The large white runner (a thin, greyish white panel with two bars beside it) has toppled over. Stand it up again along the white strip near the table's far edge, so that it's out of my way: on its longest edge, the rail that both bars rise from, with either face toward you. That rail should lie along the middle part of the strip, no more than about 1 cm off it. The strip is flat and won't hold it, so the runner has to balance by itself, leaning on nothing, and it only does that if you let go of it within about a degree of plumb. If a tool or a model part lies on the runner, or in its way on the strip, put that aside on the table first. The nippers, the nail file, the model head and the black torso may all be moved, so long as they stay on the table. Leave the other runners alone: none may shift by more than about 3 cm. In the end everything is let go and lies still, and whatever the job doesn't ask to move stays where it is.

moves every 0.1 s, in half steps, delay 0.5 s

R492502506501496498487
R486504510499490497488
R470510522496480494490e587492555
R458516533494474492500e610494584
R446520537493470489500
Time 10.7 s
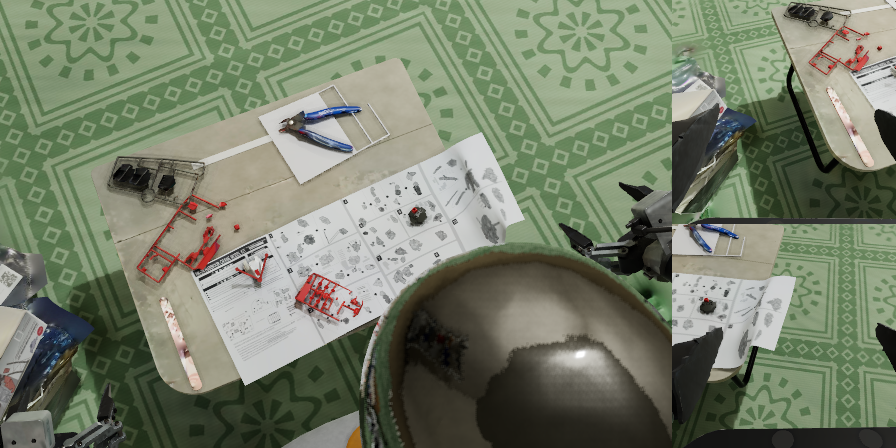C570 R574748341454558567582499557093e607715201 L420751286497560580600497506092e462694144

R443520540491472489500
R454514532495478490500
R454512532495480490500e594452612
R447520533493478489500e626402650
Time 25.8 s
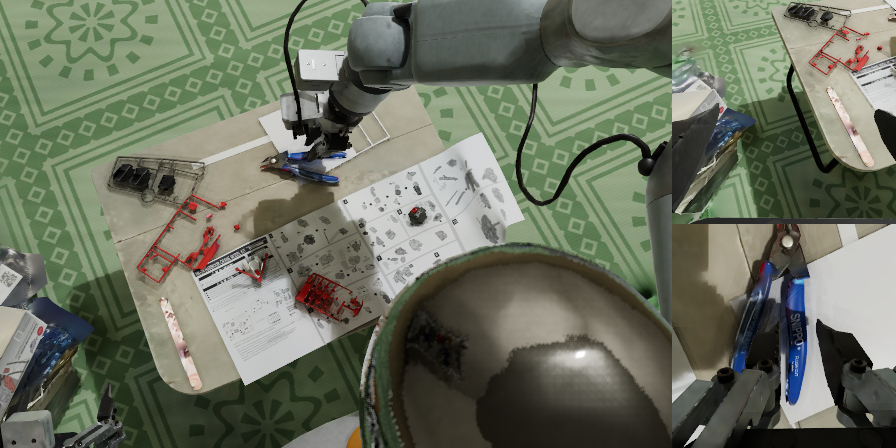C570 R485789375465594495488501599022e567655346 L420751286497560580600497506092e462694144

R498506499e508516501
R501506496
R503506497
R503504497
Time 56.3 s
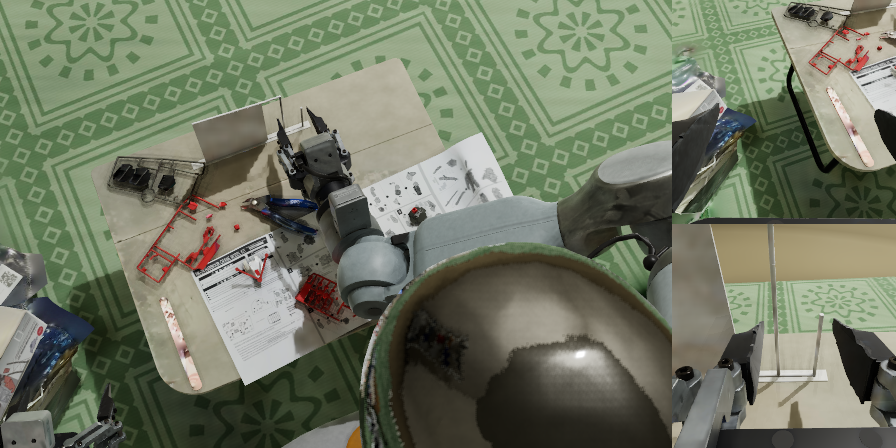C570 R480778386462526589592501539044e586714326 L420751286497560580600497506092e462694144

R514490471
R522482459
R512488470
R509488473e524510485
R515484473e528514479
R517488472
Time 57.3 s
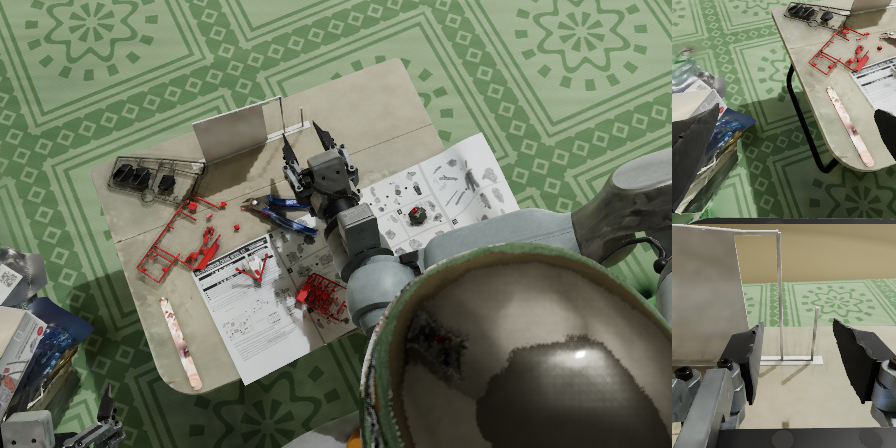C570 R483774377462526589592500539044e591715324 L420751286497560580600497506092e462694144

R513488479
R509490486
R503496497
R504500501
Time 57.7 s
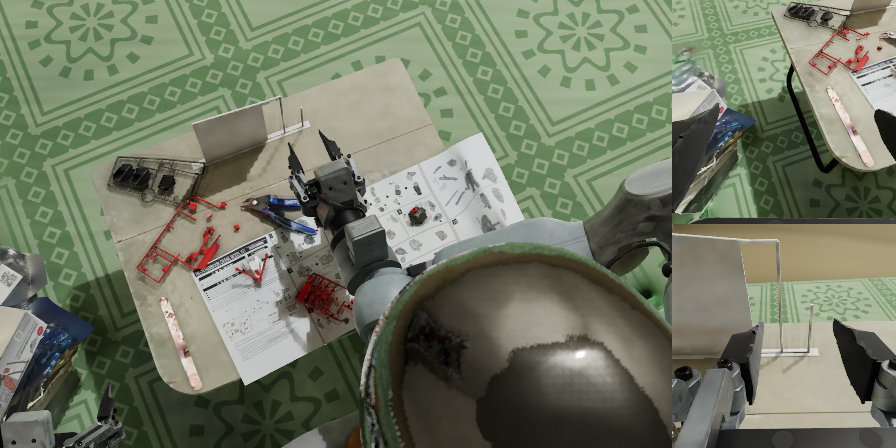C570 R485771373462525589592501540044e594716322 L420751286497560580600497506092e462694144

R503500503
R503500503
R503500503
R503500503
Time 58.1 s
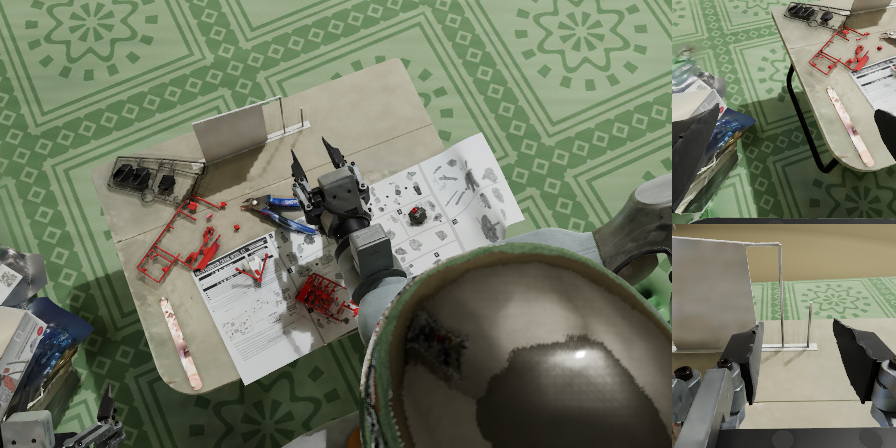C570 R486770370462526589592501539044e596717320 L420751286497560580600497506092e462694144

R503500503
R504500501
hold
hold
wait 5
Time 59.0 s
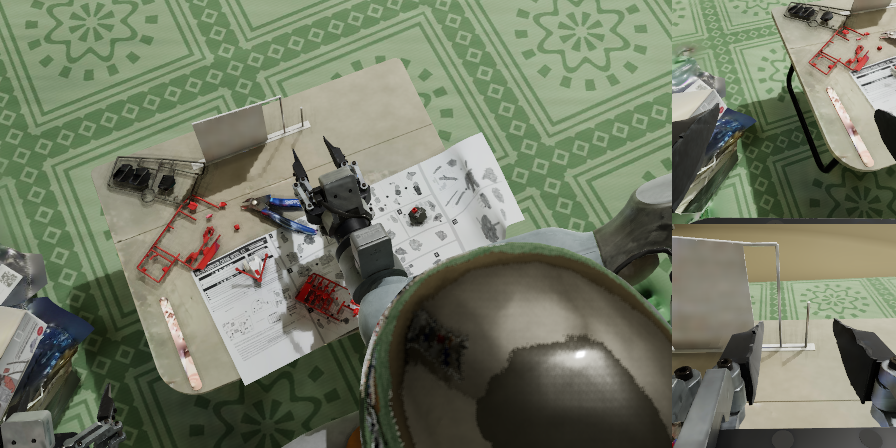C570 R486770371462526589592501539044e597717320 L420751286497560580600497506092e462694144

hold
hold
hold
hold
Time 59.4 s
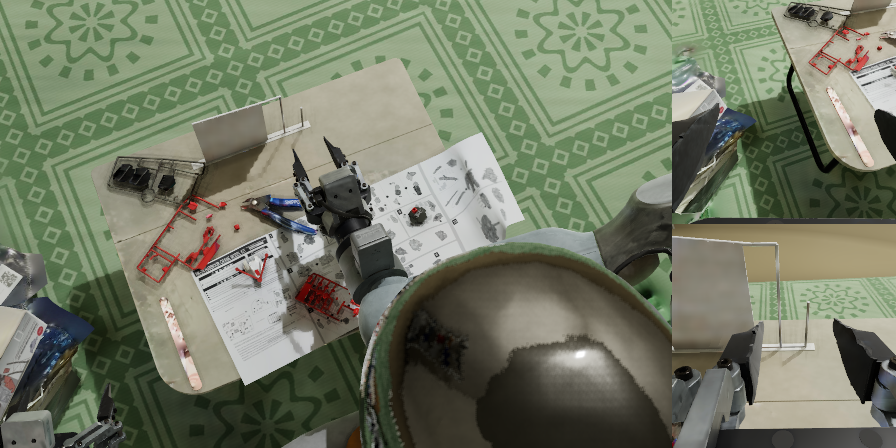C570 R486770371462526589592501539044e597717320 L420751286497560580600497506092e462694144

hold
hold
hold
hold
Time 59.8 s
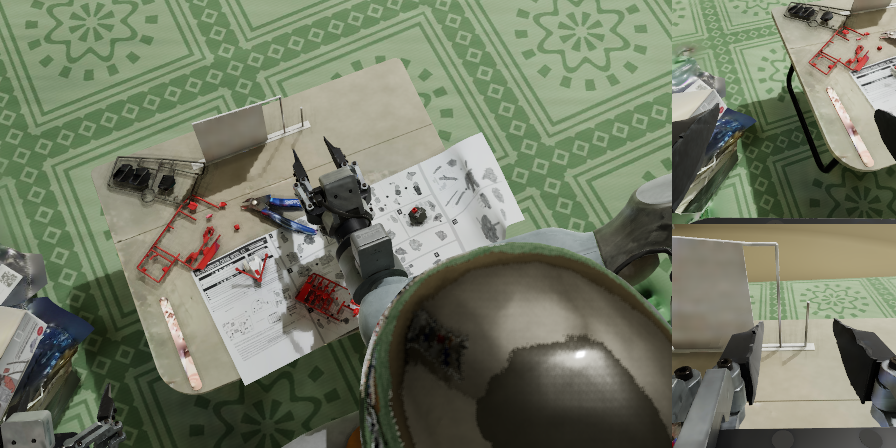C570 R486770371462526589592501539044e597717320 L420751286497560580600497506092e462694144

done
